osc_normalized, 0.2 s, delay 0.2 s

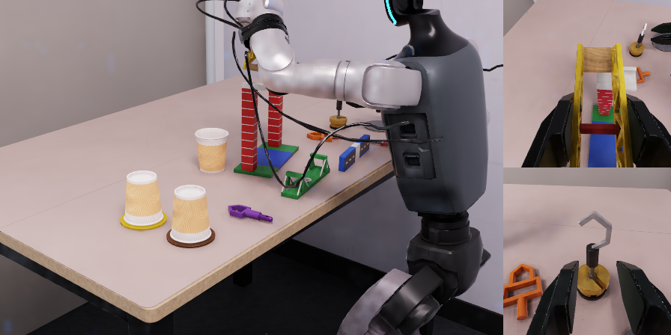R 311 -329 76, 97 13 -21, 13 -99 -1, 33. L 375 -43 240, 33 -76 -56, -93 -35 -8, 36. Camera -489 1169 564, 55 -75 -37, -80 -60 1

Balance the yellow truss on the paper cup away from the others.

[0.000, 0.000, 0.000, 0.000, 0.000, 0.000, 0.16, 0.115, 0.150, 0.201, -0.172, -0.162, 0.320, 0.42]
